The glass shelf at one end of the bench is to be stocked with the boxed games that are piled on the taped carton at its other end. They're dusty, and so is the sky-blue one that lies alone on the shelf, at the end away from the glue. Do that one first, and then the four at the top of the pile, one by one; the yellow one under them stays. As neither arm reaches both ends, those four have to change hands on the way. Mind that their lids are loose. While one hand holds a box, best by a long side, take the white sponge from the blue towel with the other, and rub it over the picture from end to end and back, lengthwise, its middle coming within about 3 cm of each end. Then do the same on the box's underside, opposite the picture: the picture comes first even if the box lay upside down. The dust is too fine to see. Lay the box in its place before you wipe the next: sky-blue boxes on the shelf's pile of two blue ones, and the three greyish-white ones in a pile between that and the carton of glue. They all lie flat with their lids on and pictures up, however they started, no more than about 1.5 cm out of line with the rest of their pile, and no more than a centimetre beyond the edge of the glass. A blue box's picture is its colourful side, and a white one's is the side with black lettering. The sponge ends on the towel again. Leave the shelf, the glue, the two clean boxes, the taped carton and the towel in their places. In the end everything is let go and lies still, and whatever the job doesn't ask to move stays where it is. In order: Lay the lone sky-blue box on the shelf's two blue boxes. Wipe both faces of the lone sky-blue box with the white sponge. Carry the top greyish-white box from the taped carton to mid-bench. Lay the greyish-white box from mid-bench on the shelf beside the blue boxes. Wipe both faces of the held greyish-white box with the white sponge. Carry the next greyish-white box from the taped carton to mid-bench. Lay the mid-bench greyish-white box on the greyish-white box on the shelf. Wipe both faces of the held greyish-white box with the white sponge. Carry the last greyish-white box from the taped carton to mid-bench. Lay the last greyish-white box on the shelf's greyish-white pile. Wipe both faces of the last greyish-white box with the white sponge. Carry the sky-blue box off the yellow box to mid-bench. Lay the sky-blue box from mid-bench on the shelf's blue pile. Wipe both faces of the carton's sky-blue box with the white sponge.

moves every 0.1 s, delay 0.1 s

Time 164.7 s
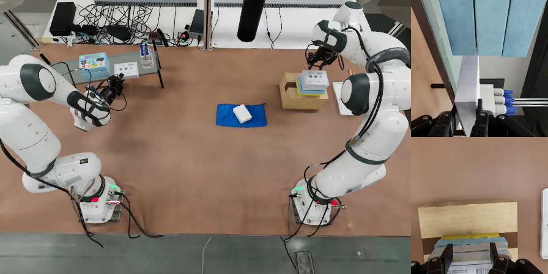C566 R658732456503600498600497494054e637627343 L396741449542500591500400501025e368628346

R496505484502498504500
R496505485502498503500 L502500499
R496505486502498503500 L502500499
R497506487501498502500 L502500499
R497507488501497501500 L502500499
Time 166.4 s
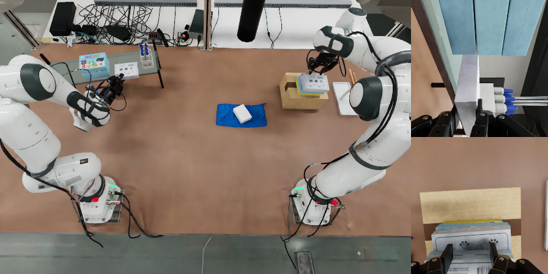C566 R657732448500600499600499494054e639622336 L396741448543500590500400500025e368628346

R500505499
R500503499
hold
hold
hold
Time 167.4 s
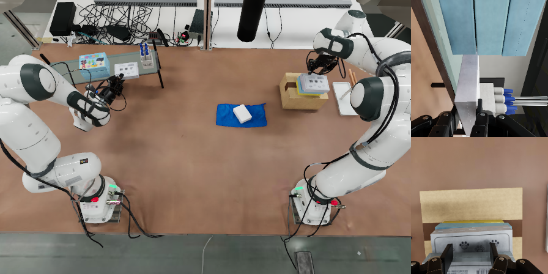C566 R657733447500600500600500496054e639622336 L396742448543500590500400500025e368628346

hold
R500492502501501502513 L500500500500499500540
R500484503501502504513 L500500500500499500540
R500469502503504509513 L500500500500499500540
R499457501505505513500 L499500500500499500540
R497462500504504513500 L499501500500499500540
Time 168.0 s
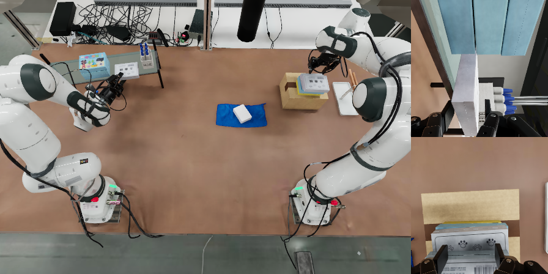C566 R658729448498600502600503494067e641621334 L396741448543500590500400500052e368628346

R497467494505506516500 L499501500500499500530
R495473489506508520500 L499501500500499500517
R496483483507510523500 L499502500499499500505
R499489476508511524500 L499502500
R500493473509511524500 L501502498
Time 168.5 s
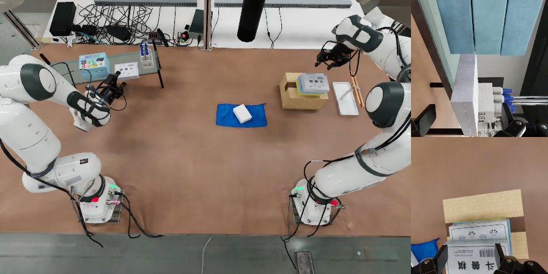C566 R659718446478597512596523487067e645618325 L396741448543500590500400500088e368628346

R500495472511512524500 L502502496
R500495472511513524500 L507502491
R500496472512513524500 L511502486
R501495472512514523500 L514501482
R501495473512514523500 L516499480
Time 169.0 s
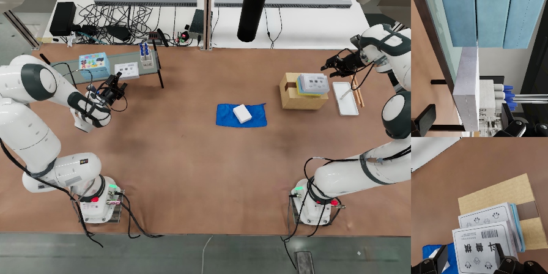C566 R661717436455585528583551479067e650615313 L399742447544500590499400501088e369628346

R502495473512515523500 L516497479500497501500
R502495474513515522500 L515495479501497502500
R504495474513516522500 L512494482501497503500
R504495474514516521500 L508493485501497503500
R505495475514517521500 L503492489501497503500
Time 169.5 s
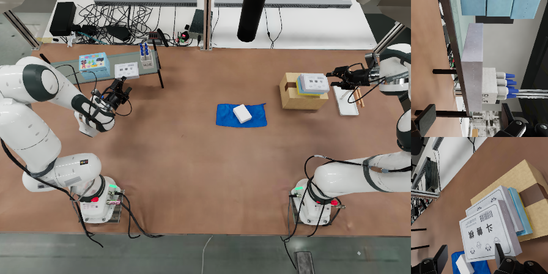C566 R663717425441563550561576476067e654614299 L405743441545500589498400501088e371628346

R505496476514517521500 L500492492501497503500
R505498479514517521500 L498492494501497503500
R505500481514517522500 L498493495501497503500e498493489
R505503484515517522500 L498493495501497503500e497494489
R507506487515517522500 L497494495501497503500
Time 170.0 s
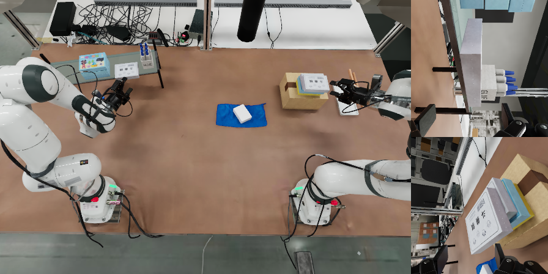C566 R664720416440542568539590479067e657615292 L406743440545500589498400501088e371627345

R508511492515517521500 L495495496500497503500
R509517496514516519500 L494496496500497503500
R511518502509513513500 L495496496500497503500
R512523506506510509500 L496496495500497503500
R512522510504508507500 L496496495500497503500
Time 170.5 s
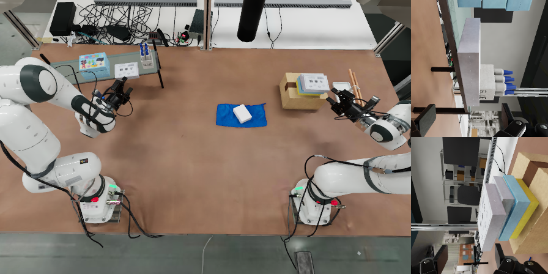C566 R663723410446514583512599492067e659615297 L406742440545499589497400500088e370627345

R512520511505508506500 L496496495500497503500
R513521509504507504500 L495496496500497503500
R513520508503507503500 L495496496500497503500
R514516507502506502500 L496496496500498503500
R513513508502506502500 L496497497500498502500
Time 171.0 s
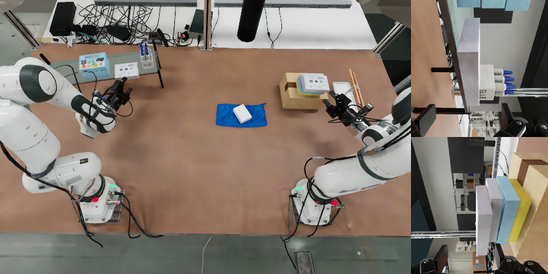C566 R663728411451504587503600497067e657617316 L406742440544499590498400500088e370627344

R513511508503506502500 L496497497500498502500
R512510508504506502500 L497497497
R511510507503505500500 L497497497
R511509506502504499500 L497497497
R513506505501503498500 L497497497
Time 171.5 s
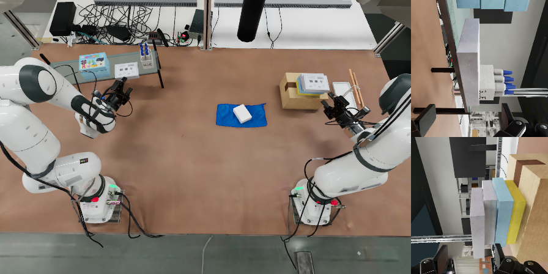C566 R663731412453500589498600499067e655619327 L406742440544499590498400500088e370627344

R514502506501504498500 L497497497
R515500507502504498500 L497497497
R515499507502504498500 L498498498
R515499507502504498500 L499499499
R515499507502503498500
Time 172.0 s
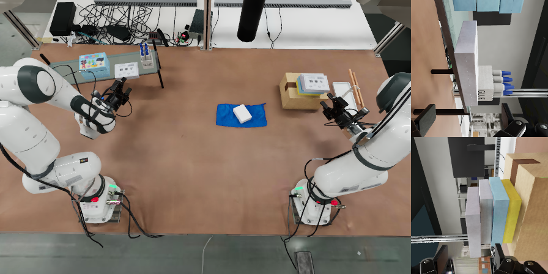C566 R663732411453500589498600499067e655620329 L405741439543499590499400500088e370626343

R514499507502503498500
R514499507502503498500
R514499507502503498500
R514499507502503498500
R514499507502503498500
R513500506501503499500
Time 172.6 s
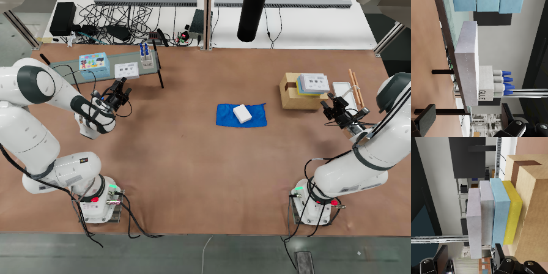C566 R663732412454500589499600500067e655620329 L405741439542500591500400500088e370626343

R509502504
R505503502
R503502501
R502501501
R502501501
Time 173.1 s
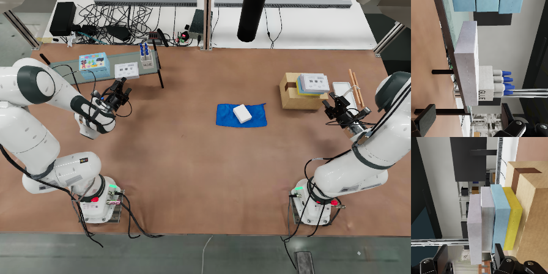C566 R666732413456500590499600500067e655621331 L405741439542500591500400500088e370626342

R502500502
R502500502
R502500501
R502501501
R502501501
R502501501
R502501501
R502500501
R500501505 L500500501500500500460
R497501508 L500500501499500500460
R491502517 L500501502499500500460
R486502522 L500500503500500500460
